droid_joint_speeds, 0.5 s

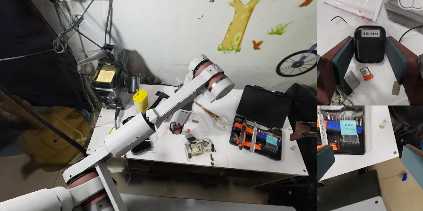R joints 133 -70 -111 -111 38 135 55, 381 -296 121, 13 -4 -99, -34 -94 0, 77. L joints -114 -107 142 -83 -6 114 -138, 464 74 17, 1 10 -99, 99 -13 0, 40. Camera 191 102 583, 54 7 -84, 7 -100 -4

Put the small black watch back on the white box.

[0.00, 0.00, 0.00, 0.00, 0.00, 0.00, 0.00, 0.00, -0.14, 0.01, 0.01, -0.10, -0.16, 0.17, -0.08, 0.70]
